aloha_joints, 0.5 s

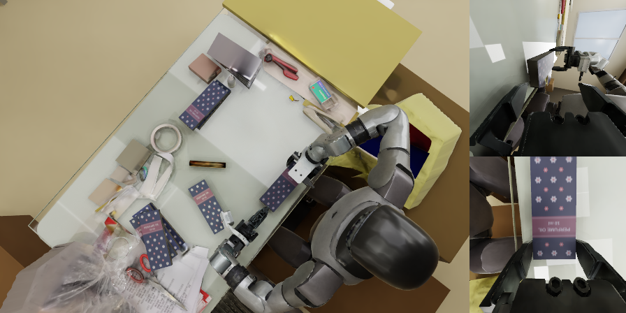R joints -36 -59 65 -29 26 45 24, 161 -86 19, 2 42 -91, 100 -7 -1, 61. L joints -19 43 -16 19 -56 75 -62, 169 82 61, -6 -97 -25, 0 -25 97, 81. Camera 239 115 1131, 9 -10 -99, -78 -63 -1
[-0.332, 0.749, -0.282, 0.328, -0.984, 1.308, -1.087, 1.00, -0.630, -1.036, 1.132, -0.505, 0.458, 0.791, 0.411, 0.75]

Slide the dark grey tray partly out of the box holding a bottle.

[-0.339, 0.752, -0.280, 0.333, -0.987, 1.305, -1.089, 1.00, -0.630, -1.037, 1.133, -0.504, 0.457, 0.789, 0.411, 0.71]
